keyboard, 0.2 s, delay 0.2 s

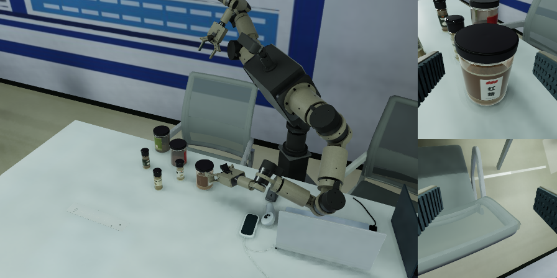R -24 892 2136, -51 84 -20, -73 -30 61, 76. L 19 1148 1428, -55 34 76, 81 0 59, 75. Camera 1276, 0 56 83, 100 0 0

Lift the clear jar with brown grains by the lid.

L> d1 r3 s3
